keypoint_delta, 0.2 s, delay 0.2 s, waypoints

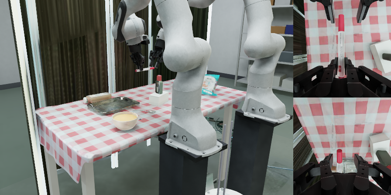R 47 282 1567, -34 90 -26, 62 1 -78, 46. L -40 290 1512, 21 97 16, 61 0 -79, 14. Camera 468, 0 30 95, 100 0 0

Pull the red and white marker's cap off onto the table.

R487515505508502496501500503 L501501500489500510506500488
